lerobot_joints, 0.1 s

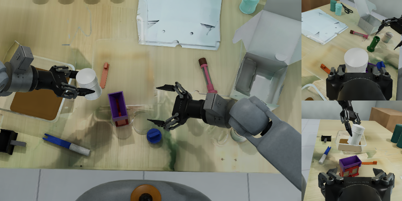R joints -28 34 -31 105 38 -14 -32, 448 -14 164, 24 82 -51, 97 -23 9, 94. L joints -40 -30 106 -89 -83 8 41, 500 175 175, 18 -74 -65, -86 -44 25, 57. Camera 91 -19 1251, 32 1 -95, 3 -100 0
{"right_j1.pos": -28.0, "right_j2.pos": 33.9, "right_j3.pos": -30.5, "right_j4.pos": 104.6, "right_j5.pos": 38.1, "right_j6.pos": -13.8, "right_j7.pos": -32.4, "right_grip.pos": 93, "left_j1.pos": -40.0, "left_j2.pos": -30.2, "left_j3.pos": 106.0, "left_j4.pos": -89.3, "left_j5.pos": -82.6, "left_j6.pos": 8.0, "left_j7.pos": 41.3, "left_grip.pos": 56}

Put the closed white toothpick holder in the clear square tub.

{"right_j1.pos": -24.3, "right_j2.pos": 37.6, "right_j3.pos": -32.3, "right_j4.pos": 100.7, "right_j5.pos": 35.1, "right_j6.pos": -15.4, "right_j7.pos": -37.5, "right_grip.pos": 100, "left_j1.pos": -38.5, "left_j2.pos": -27.8, "left_j3.pos": 104.2, "left_j4.pos": -86.8, "left_j5.pos": -77.9, "left_j6.pos": 6.9, "left_j7.pos": 43.9, "left_grip.pos": 15}
